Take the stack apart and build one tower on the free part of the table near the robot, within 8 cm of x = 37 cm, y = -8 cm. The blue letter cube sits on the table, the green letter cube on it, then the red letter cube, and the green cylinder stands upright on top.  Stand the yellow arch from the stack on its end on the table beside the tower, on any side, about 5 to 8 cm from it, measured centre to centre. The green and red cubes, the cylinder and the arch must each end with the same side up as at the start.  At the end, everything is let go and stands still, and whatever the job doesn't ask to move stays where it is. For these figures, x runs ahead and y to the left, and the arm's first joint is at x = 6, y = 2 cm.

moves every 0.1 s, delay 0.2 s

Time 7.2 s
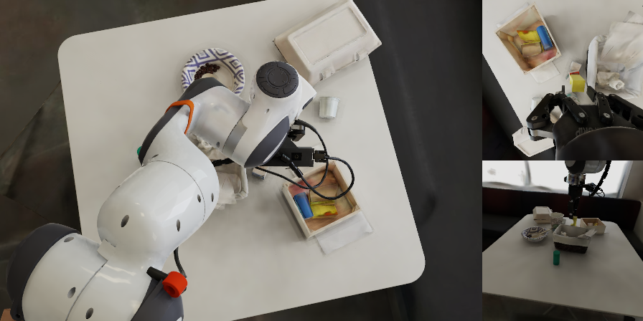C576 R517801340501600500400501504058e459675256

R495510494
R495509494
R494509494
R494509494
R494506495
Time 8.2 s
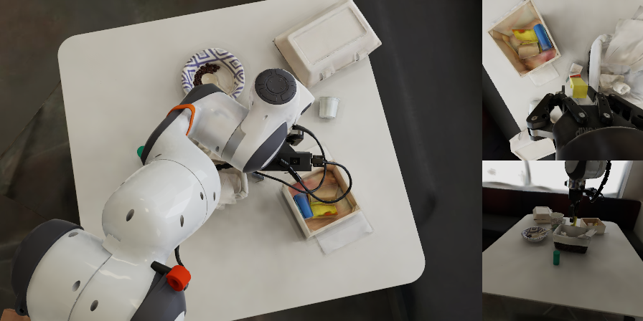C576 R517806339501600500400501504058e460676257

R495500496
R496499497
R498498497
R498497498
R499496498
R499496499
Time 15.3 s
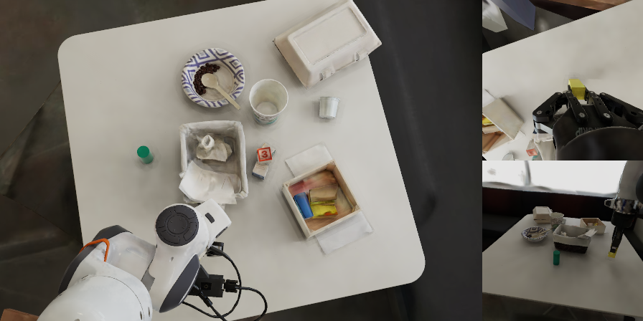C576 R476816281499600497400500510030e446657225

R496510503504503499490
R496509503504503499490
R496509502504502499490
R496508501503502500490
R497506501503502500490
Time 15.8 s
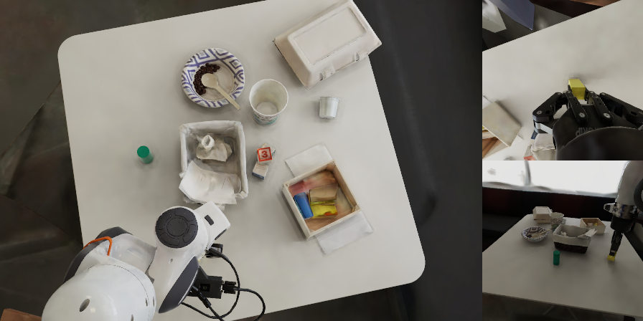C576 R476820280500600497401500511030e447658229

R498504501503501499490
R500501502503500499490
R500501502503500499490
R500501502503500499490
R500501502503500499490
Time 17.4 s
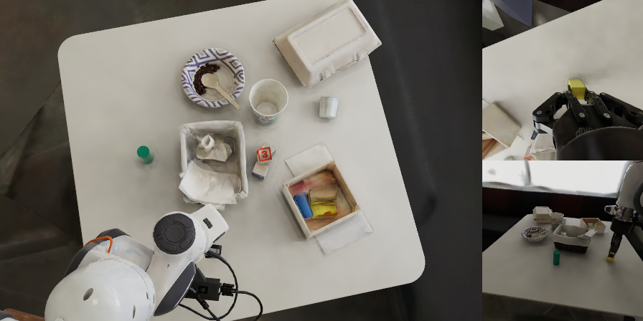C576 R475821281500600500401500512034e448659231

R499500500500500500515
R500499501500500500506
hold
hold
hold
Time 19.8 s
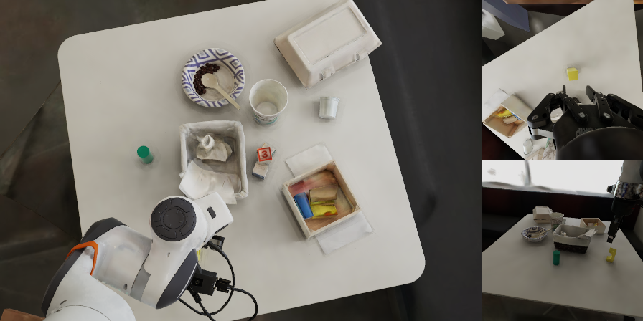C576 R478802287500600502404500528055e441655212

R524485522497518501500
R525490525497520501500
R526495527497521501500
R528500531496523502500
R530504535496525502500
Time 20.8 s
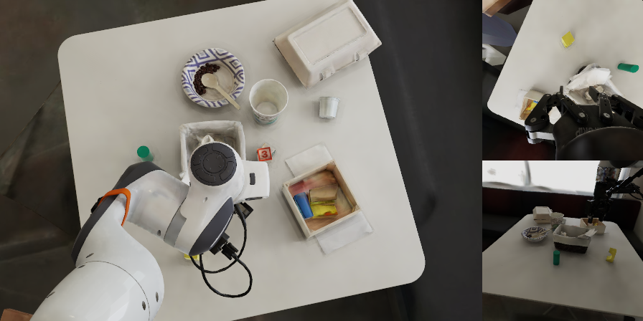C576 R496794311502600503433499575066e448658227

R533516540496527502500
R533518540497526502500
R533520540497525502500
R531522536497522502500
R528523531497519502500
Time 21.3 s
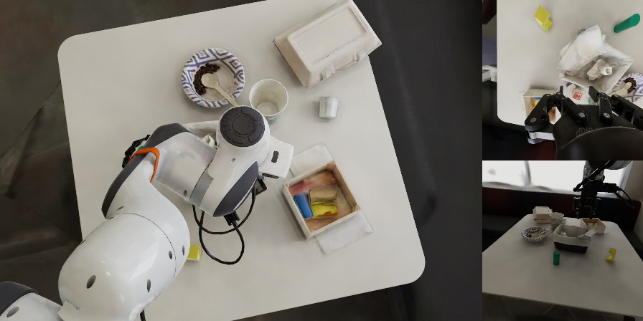C576 R507797326502600503460498591066e453664241

R520520521496513503500
R515520517496511503500
R513518514497509502500
R510515510497508502500
R508516507497507502500
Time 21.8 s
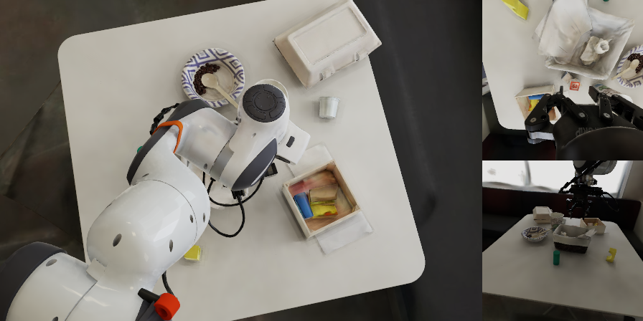C576 R513802334502600502472498596066e457670250

R506517504497507502500
R505517502498506502500
R504516502498505502500
R504515501498505502500
R503515500498505502500
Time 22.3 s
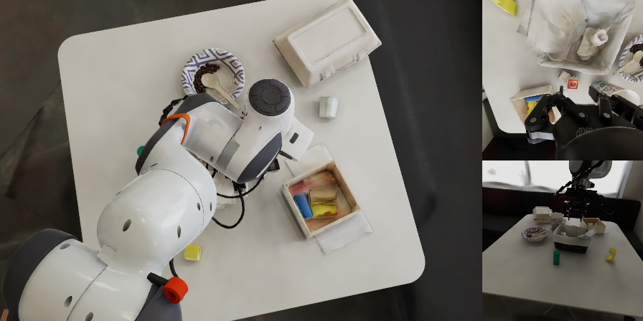C576 R515806336501600501478499597066e459673254

R503516499498505501500
R503514499498504501500
R503511499499503501500
R503508500
R503507501
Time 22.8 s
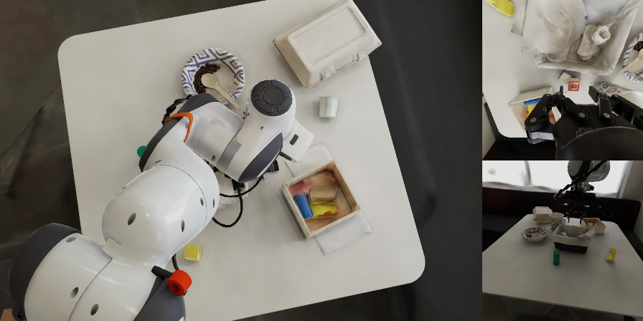C576 R515809336500600500480500598066e460675255

R503506501
R503506500
R503506500
R502505500
R502503500
hold
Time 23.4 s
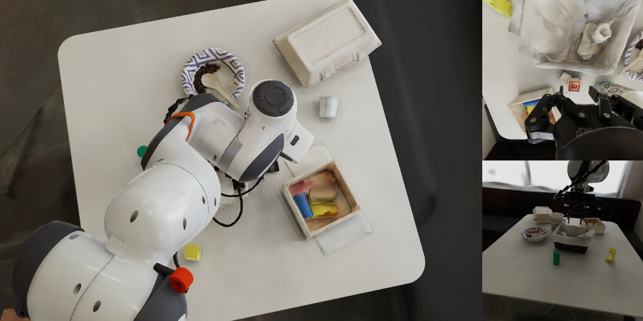C576 R515810336500600500482500598066e460676256

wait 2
R499498500
R498499500
R498499499
R498499499
R498499499
R498499499
R498499499
R499507500
R500513501
R501518502
R502518503
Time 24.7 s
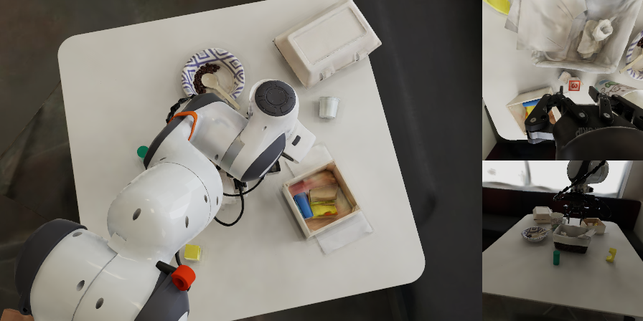C576 R516811336500600500482500598066e461677257

R502518503
R502516502
R502514502
R502513502
R502511502
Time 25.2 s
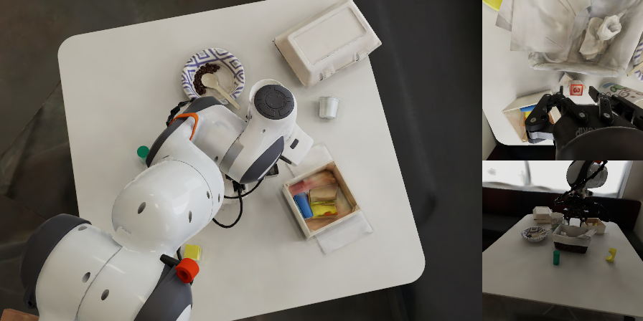C576 R515816335500600499483501599066e461679259

R502511501
R501511501
R501509501
R501507501
R502505501
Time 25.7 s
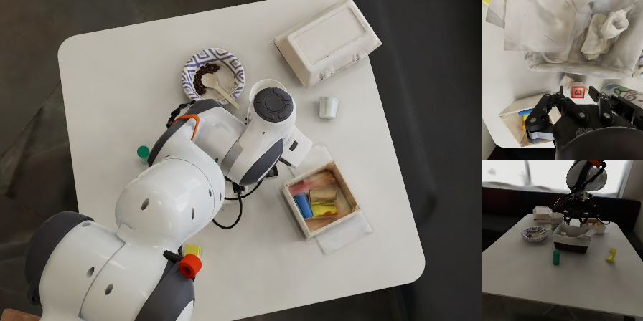C576 R515819335500600499483501599066e462680260

R502504501
R502503501
R501502500
hold
hold
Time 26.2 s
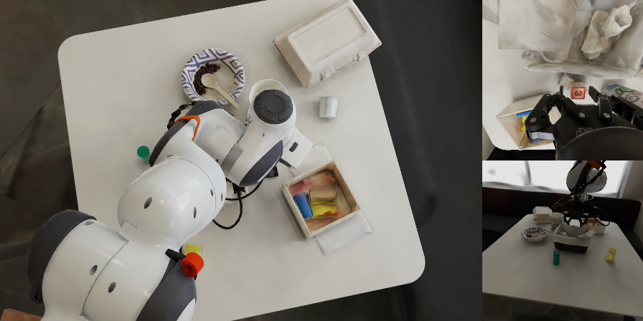C576 R516820335500600500483500599066e462680260

hold
hold
R500500500500501500460
R500500500500501500460
R500500500500501500460
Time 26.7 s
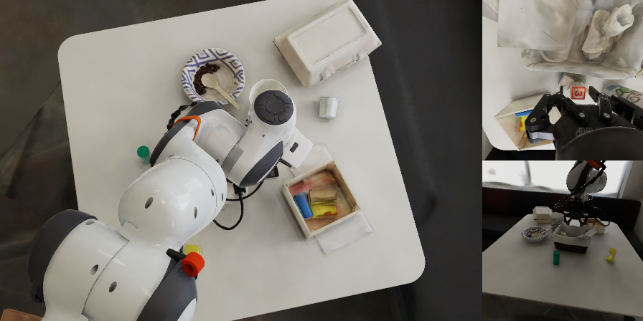C576 R516820335500600500482500598063e462681261

R500500500500501500463
R500500500500501500472
R500500500500501500482
R500500499500500500486
R500500499500500500486
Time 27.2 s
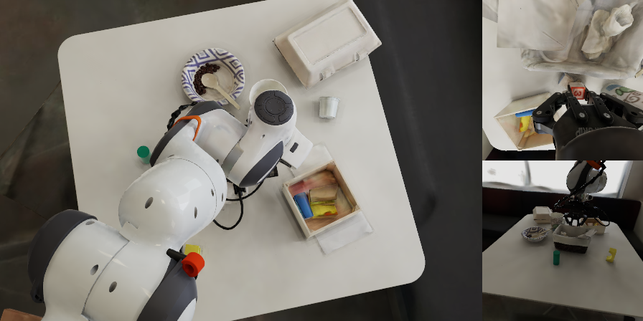C576 R516820335500600500483500598031e462680260

R500500499500500500486
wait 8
R498490498
R497481496
R498475493
R498471490
R499470482499498500490
R500471475498496500490
R501472463497493500490
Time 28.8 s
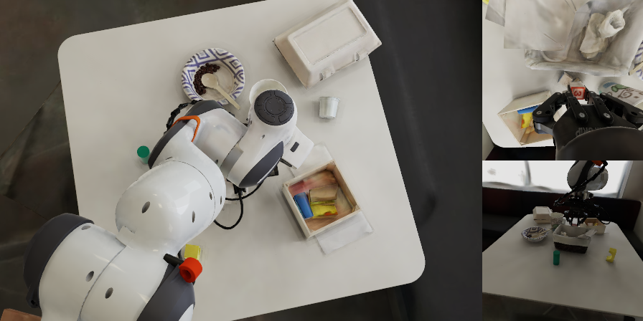C576 R516815335500600502483498599031e461677257

R502472453497491500490
R500474445497489500490
R498476442497488500490
R495478441497487500490
R493480442498486499490
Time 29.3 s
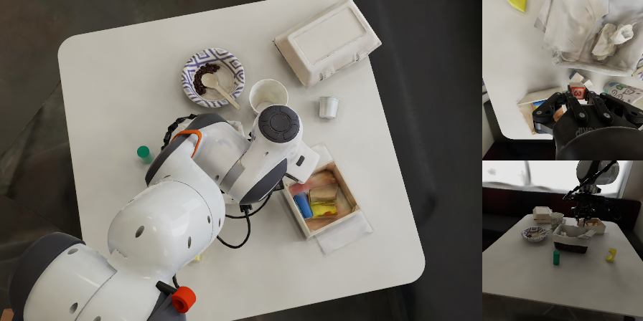C576 R517809323500600501475499597031e460671249

R491483445499486499490
R490485448500486499490
R489487452500487499490
R490489456500487498490
R490492460500488498490
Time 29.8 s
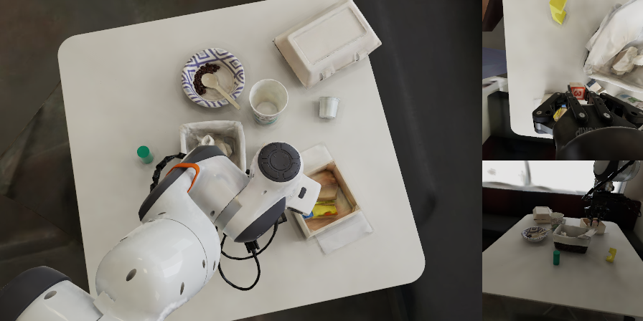C576 R515806305498600500461499592031e457664239

R490494463500488498490
R490498465500489499490
R491500467500490499490
R492503471500491498490
R494505474500492498490
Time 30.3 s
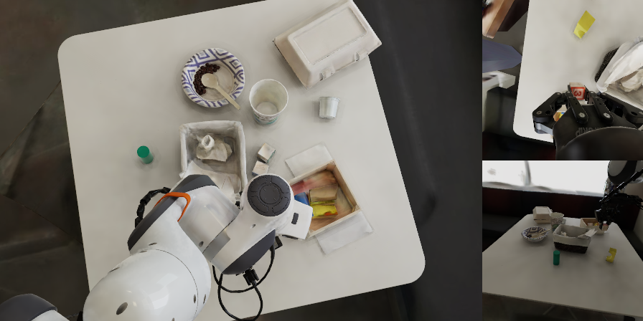C576 R511807292498600500451499587031e455660232

R494508478500492498490
R496510480500492499490
R497513483500492499490
R499516486500493499490
R500520490500494499490
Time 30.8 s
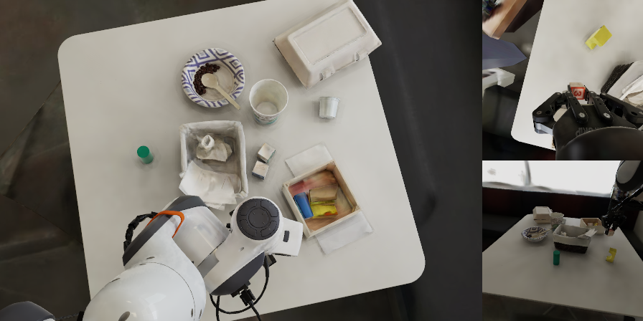C576 R507812284499600500444499583031e455660230

R501524493500495499490
R502526496500496500490
R502525498500497500490
R503522500
R503518501
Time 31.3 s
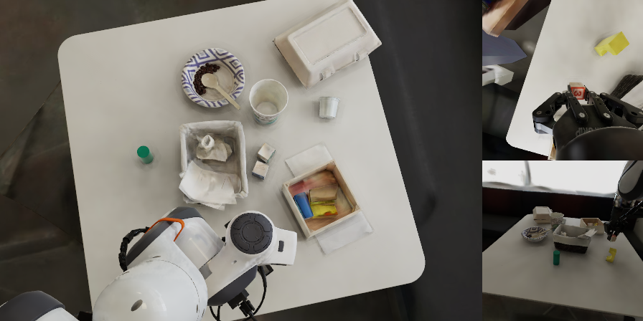C576 R506819281500600500439500580031e457662233

R504515502
R504512502
R504511502
R504510503
R504509503
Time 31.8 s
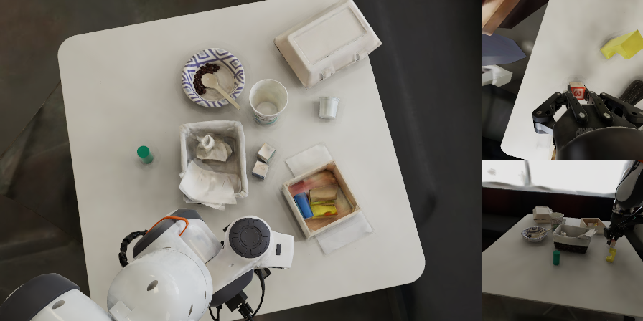C576 R505825279500600500439500579031e460664238

R504508503
R504506504
R505504504
R505502504
R506501504
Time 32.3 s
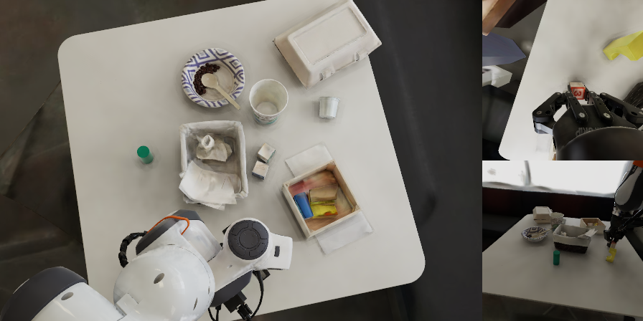C576 R505827279500600500439500579031e461666240

R506501505
R505501505
R505501505
R504501503
R502502502
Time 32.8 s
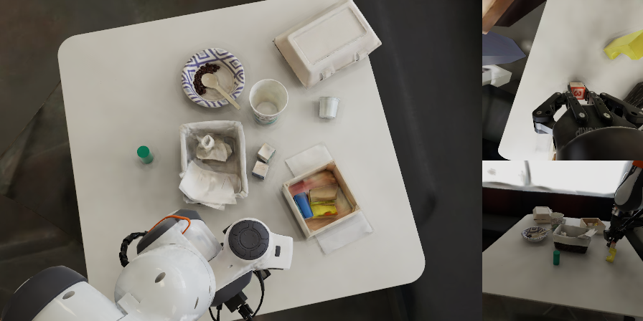C576 R505827280500600500439500579031e461666240

hold
hold
hold
hold
hold
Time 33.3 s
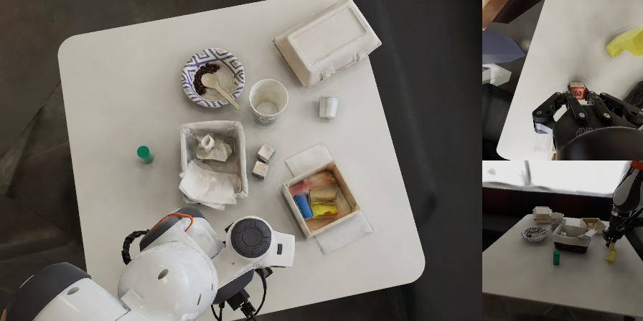C576 R506828280500600500438500579031e462666241

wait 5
R500498500500499500524
R500498500500499500524
R500498500500499500523
R500499500500500500514
R500498500500500500505
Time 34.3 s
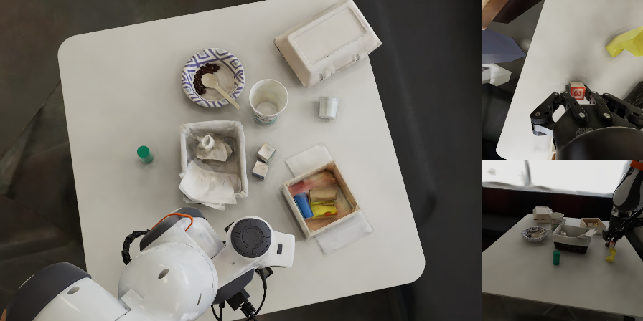C576 R506828280500600500438500578049e462666241

R500498500
R500498500
R500499499
R499499499
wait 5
R497490497
R496481496
R499476499
R502474502
R510474512498502501500
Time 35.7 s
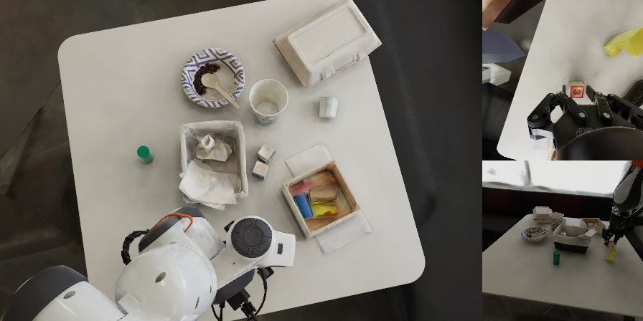C576 R506825280500600501438499578054e461665239

R516475520498503502500
R522476529497505503500
R527477535496506503500
R526480537495506503500
R524483538495507503500
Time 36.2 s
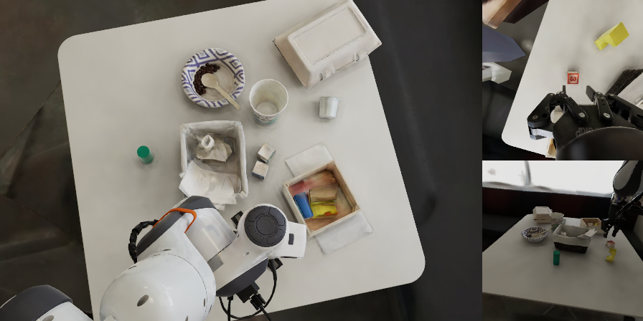C576 R511814286496600500439497579054e458662234

R520488537495507503506
R518493536494507504506
R514496536494507504506
R512498536494507504500
R509500538494507504500
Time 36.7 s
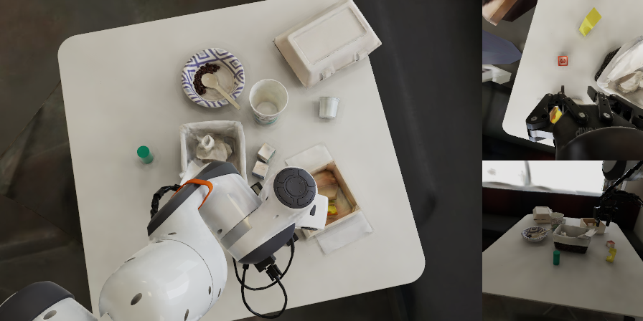C576 R517805298491600498444497583060e458663236

R506501539495507504500
R502502541495507504500
R499503542495507504500
R497506542495507504500
R495509541496507504500
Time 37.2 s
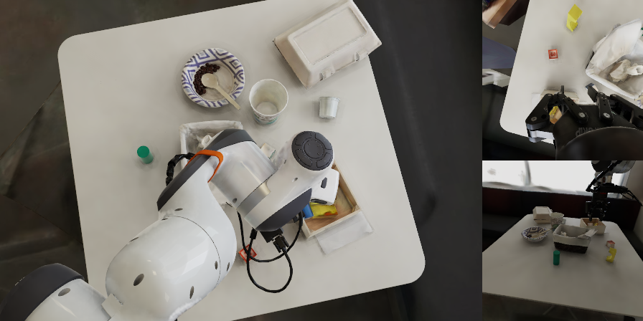C576 R518800309486599494448498586061e460666242

R494514539496507504500
R493517537496507504500
R493521535496506504500
R493523533496506503500
R494527530496506503500
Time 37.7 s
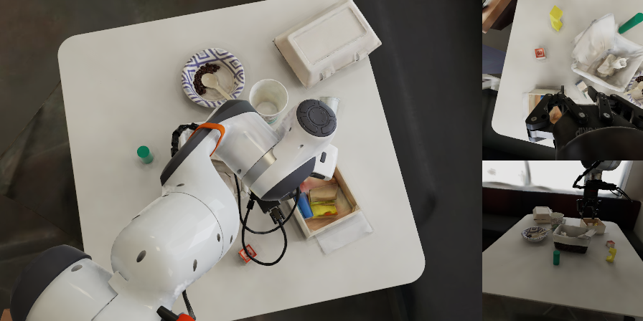C576 R515801321481598492453498588061e463671249

R494530527496506503500
R495532523497505502500
R496532519497505502500
R497530515497505502500
R498524513498504501500
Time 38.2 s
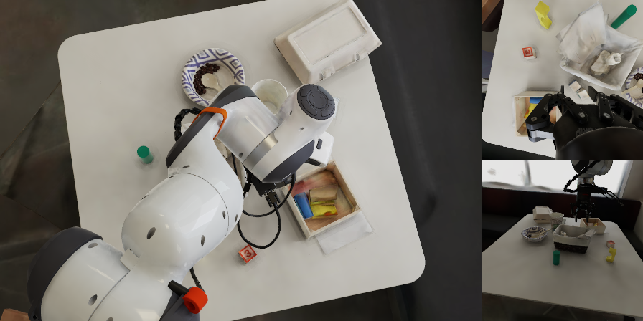C576 R513806326478597491455499589061e465676254

R498521511498504501500
R497520510498504500500
R497520509498504500500
R496521508498504500500
R497522508499504500500
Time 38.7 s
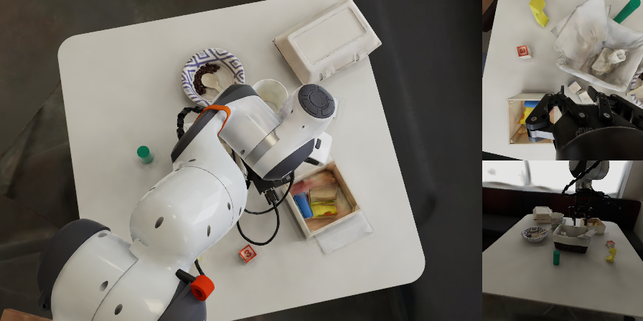C576 R513810327477597490456499590061e466679256

R497521509499504500500
R499519510499504500500
R500516510499503499500
R500515511500503499500
R500514510500503499500
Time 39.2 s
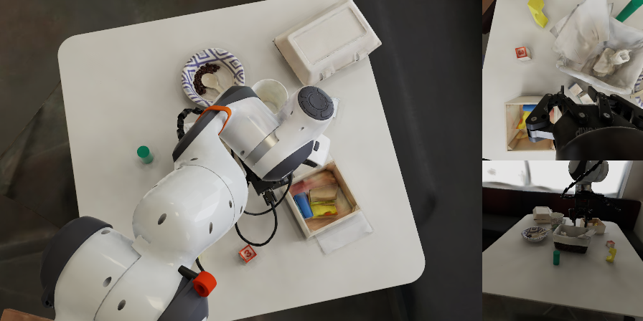C576 R512813326476596489457500590061e467680258

R500514510500503499500
R500513509
R500510507
R500506504
R501501502
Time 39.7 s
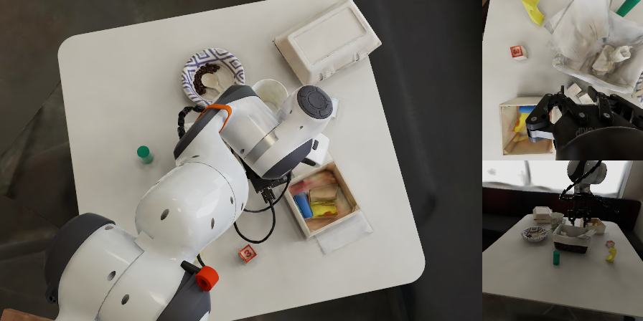C576 R512816328476596489459500591061e467682259

R501498500
R501496499
R501497498
R500497497
R500498497
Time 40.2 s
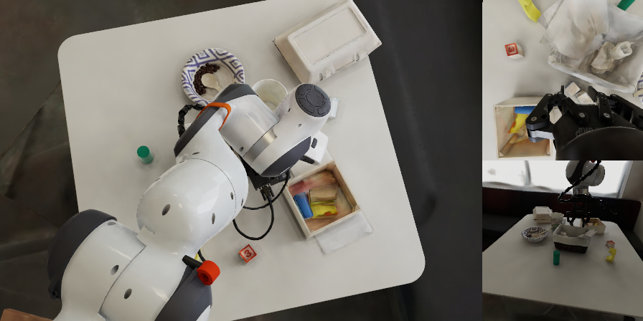C576 R512817329476597490460500591061e467683260

R500498497
R500498497
R499498497
R499498497
R498498498
R498498498
R499507499
R499514500
R500520501
R501520503
R502522503
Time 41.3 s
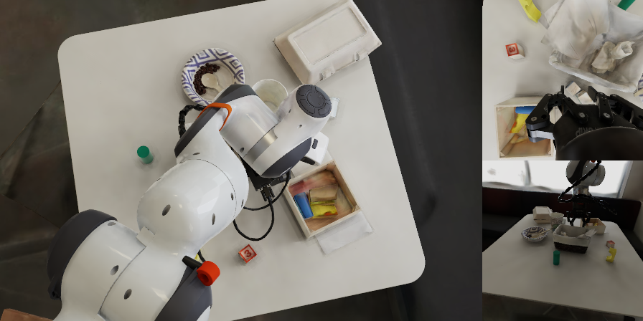C576 R512817329476596489460500592061e467683260

R502522503
R502521504
R501520503
R501517504
R500517504
